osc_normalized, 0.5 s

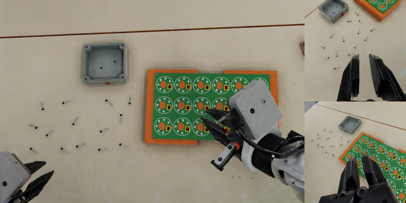R 290 -46 126, 54 65 -54, 76 -65 -1, 9. L 213 202 107, 54 -48 -69, -70 -71 -5, 15. Camera 163 -12 690, 26 9 -96, 1 -100 -8

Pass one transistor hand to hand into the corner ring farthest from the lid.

[0.000, 0.000, 0.000, 0.000, 0.000, 0.000, 0.78, 0.300, -0.001, -0.155, 0.311, 0.194, -0.231, 0.65]
